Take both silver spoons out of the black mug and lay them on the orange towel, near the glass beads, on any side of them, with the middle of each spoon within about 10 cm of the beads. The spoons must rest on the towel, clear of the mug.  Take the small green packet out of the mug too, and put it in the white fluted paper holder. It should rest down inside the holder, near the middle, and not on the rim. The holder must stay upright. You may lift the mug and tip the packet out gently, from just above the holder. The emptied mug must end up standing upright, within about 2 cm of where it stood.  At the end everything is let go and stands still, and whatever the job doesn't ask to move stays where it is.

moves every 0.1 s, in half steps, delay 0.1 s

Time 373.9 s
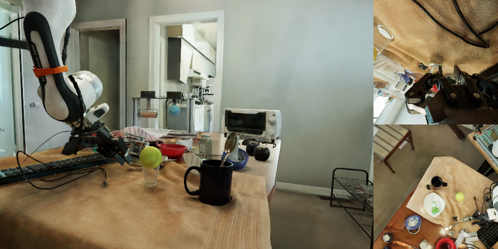C506 R448560450561573530427537558036e410422359

R496498493
R498496494
R498496494
R498496494
R498496494
R498496494
R498494494
R498494494
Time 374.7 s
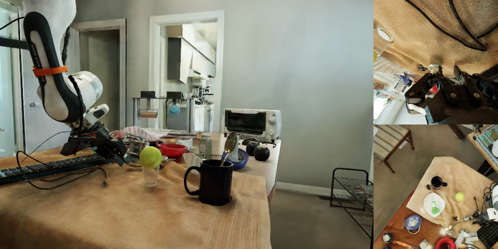C506 R448561450560574530427536558036e410422359

R499494496
R499496498
R500496500
hold
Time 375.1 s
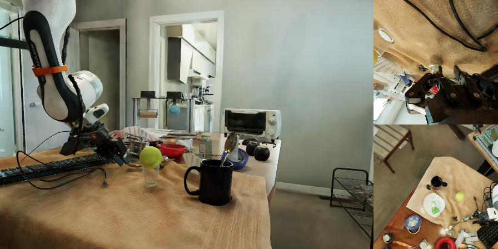C506 R448560449560574530427536558036e410422359

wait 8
R495456491498498501500
R492412481497496503500
R524380470490490509500
R556364456482486516500
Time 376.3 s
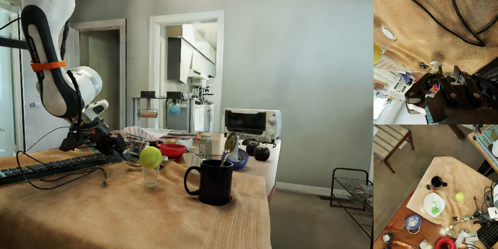C506 R447555449559574531426535557036e411418355

R586364445479482521500
R601370439478478523500
R595382441478478523500
R562418455482482516500
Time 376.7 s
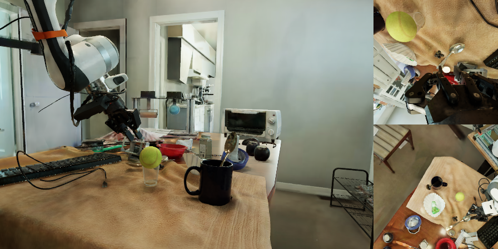C506 R460535443549582528419532548036e416407341

R551422462482480516500
R526452474487484512500
R541440471484482517500
R564426462483480520500
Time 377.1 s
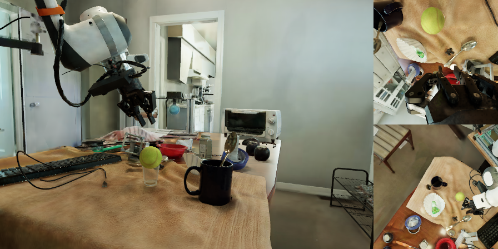C506 R469523438541587526413529540035e418402330

R583416455482476522500
R595408453482472522500
R588418459486470523500
R579434470490470524500
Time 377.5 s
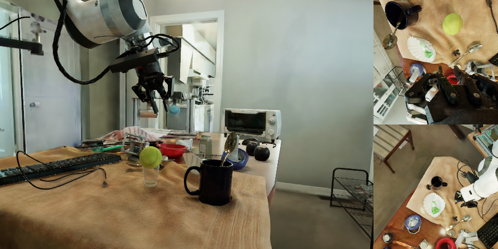C506 R482511431530593523407522529035e418399322

R554458484494474521500
R555472488496472522500
R557478489499470525500
R543486498500476521500
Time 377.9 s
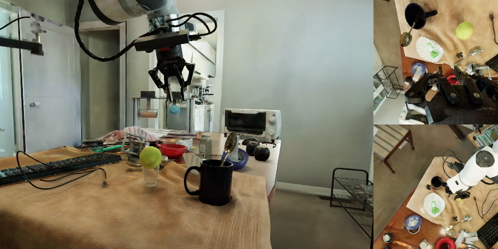C506 R493503425519595524403515517035e419399319

R554490499502474522500
R561500501505470526500
R569510500511464530500
R583516498513462531500
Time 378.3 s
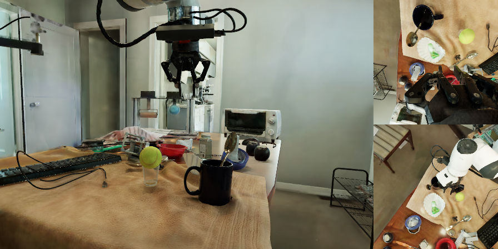C506 R501500420507596526400505506035e422399319

R587528497520460532500
R586536502522458533500
R585546504527458534500
R584554509531456535500
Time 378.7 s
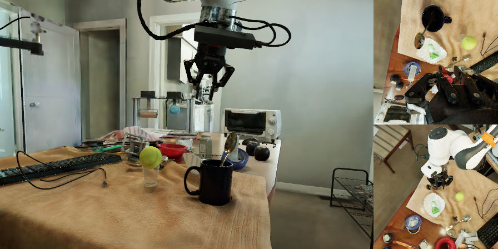C506 R512502414488594533401492488035e432403321

R584558511533456534500
R585560512535456533500
R582556515535458533500
R575550520532462530500
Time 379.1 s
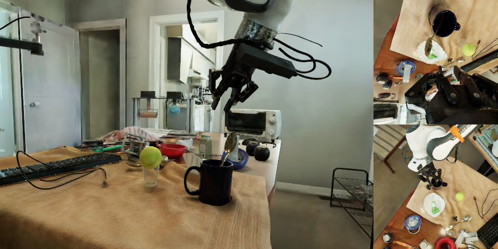C506 R523510409467586540407479468035e448413324

R566542524531466526500
R546528530524476518500
R538522530521480515500
R529516529519480513500
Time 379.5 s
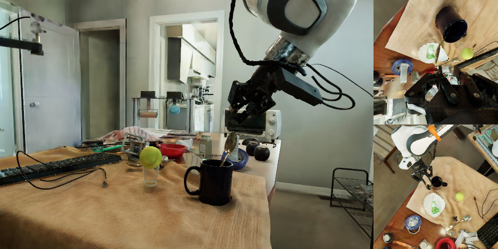C506 R531516407453577543415473454035e463427325

R527512528519482513500
R526514524516484512500
R525518520516486512500
R522518518515486510500
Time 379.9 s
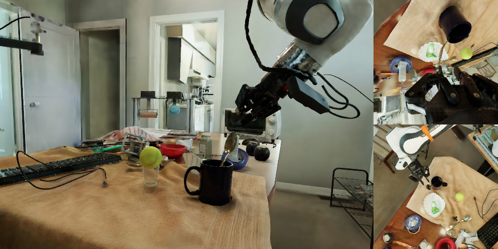C506 R534517407447573543419472448035e468435325

R516516518513488509500
R514516519513488509500
R513516517513488509500
R510514518512488507500
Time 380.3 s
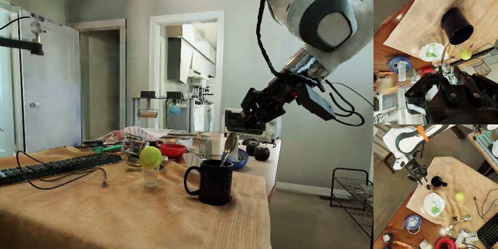C506 R537518407443570544422471445035e472442326

R507512517510490505500
R503510518509492503500
R499508517507494502500
R497508518507494502500
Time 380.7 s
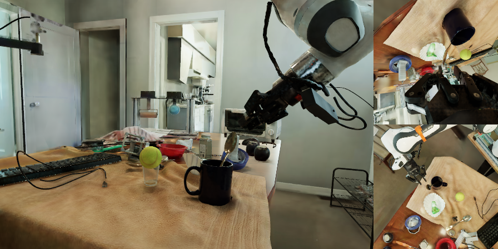C506 R539519407441568544423471443035e475447326

R494506516507494502500
R494508516507494502500
R494508514507494502500
R494508514507494502500
R494508514507494502500
R494508514507494502500
R494508514505494503500
R494508514505494503500
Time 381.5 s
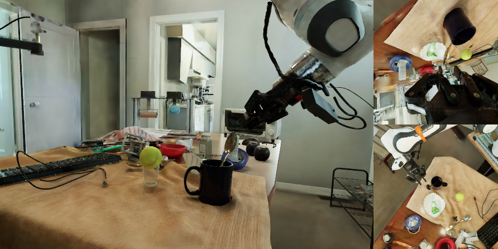C506 R539519407441568544424472442035e475448326

R498508513505496503500
R497506511
R497502511
R497500509
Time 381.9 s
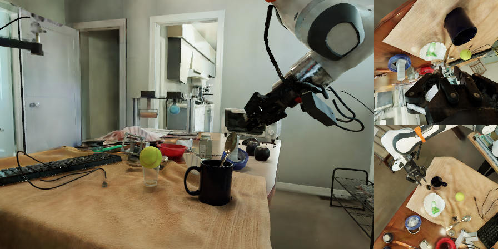C506 R538520408440567544425472441035e475450326

R497500509
R497500509
R497500509
R497500509
R497500509
R497502509
R497502509
R498504509
R498504507
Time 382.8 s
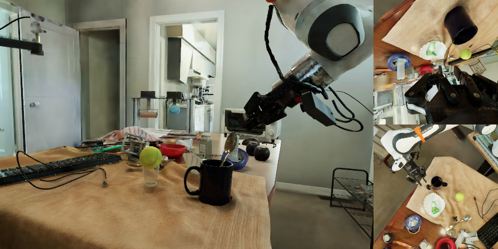C506 R538520408440566545425472440035e475450326

R499502504
hold
hold
hold
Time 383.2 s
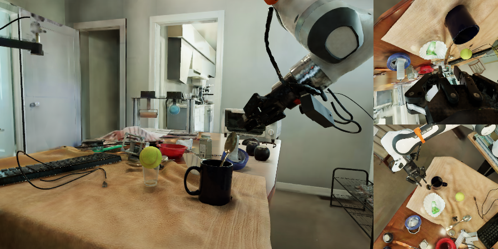C506 R538520409439566545425472440035e476451327

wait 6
R484522509
R464544521496502501500
R466542520
R466542520
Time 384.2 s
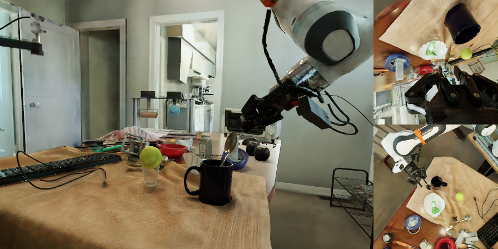C506 R536522411438565544426471439035e475451328

R472532517
R476524511
R478520509
R480512504
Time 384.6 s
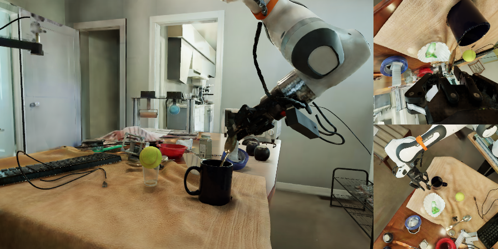C506 R532528414438565543426470440035e474451330

R484506503
R487502500
R489498499
R491498498501502496464
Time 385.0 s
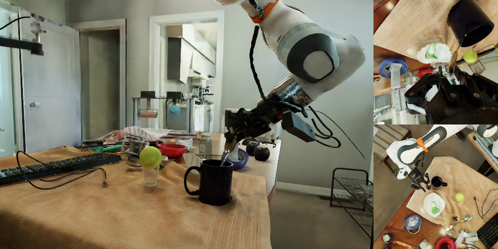C506 R531530415438565543426470440035e474451330

R491498498501502496464
R491498498499502496467
R491498498499502496476
R491498498499502496485
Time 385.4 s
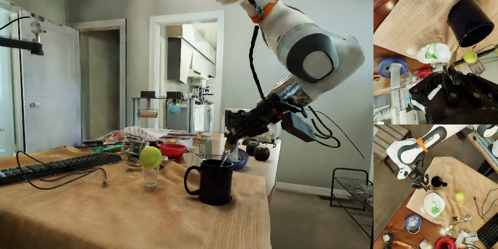C506 R531530415438565544426470439011e474450330

R493498498499502496491
R493498498499502496491
R493498498499502496491
R493498498
R493498498
R491500498
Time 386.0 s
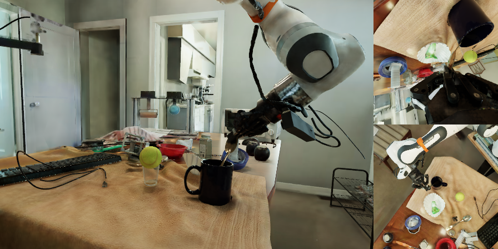C506 R531529415438565544426471440008e474450330

R488504495
R496486514
R507466529
R503434539
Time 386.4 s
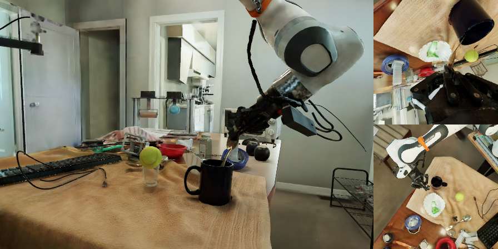C506 R532527416441567545425473440008e473447330

R495406541498500507491
R478384532496502507491
R466370520495502510491
R467402508495502510491
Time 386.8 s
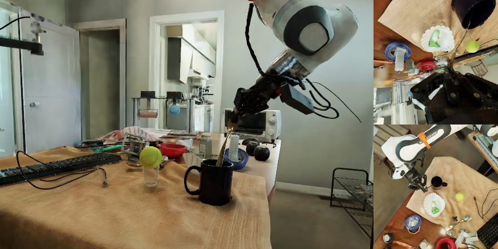C506 R532513422442568545424476439008e472446331

R475442499495502510491
R482482495495502510491
R483508492493502512491
R483518492494500514491
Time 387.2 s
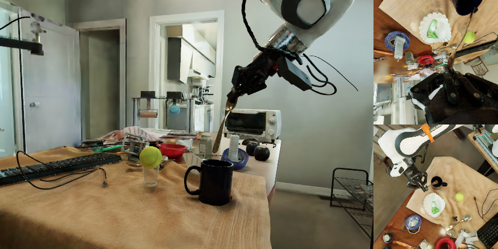C506 R531501424443568546424477439008e469441331

R483516492494502514491
R486514494495502512491
R488514493495502512491
R488514493495502512491
R488512493495502512491
R488512493495502512491
R488512493495502512491
R488512493495502512491
R488512493495502512491
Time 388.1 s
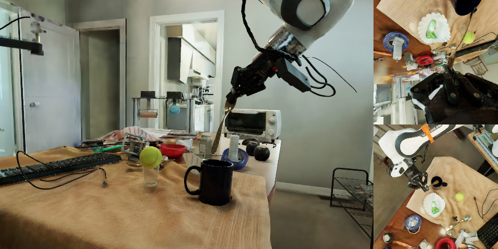C506 R530501423442568545424476439008e469441331

R490512495497502509491
R495508497498500507491
R498504499
hold
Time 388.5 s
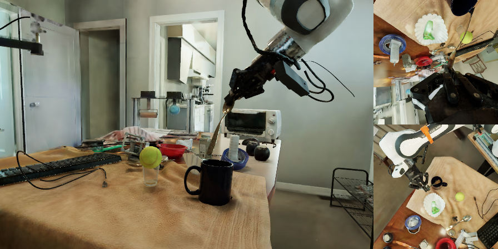C506 R529503422440567544425472440008e470441331

R501496502
R502496501
R502496501
R504496501
R504498501
